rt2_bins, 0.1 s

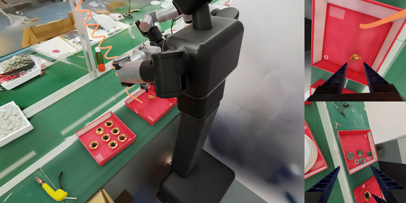R 347 -273 149, -47 -33 -82, -88 24 41, 100. L 277 -18 53, -17 12 -98, 94 33 -12, 54. Camera -317 657 942, 44 -51 -73, -74 -67 2

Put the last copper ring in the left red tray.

0 128 128 128 128 128 128 8 128 128 126 128 128 128 121
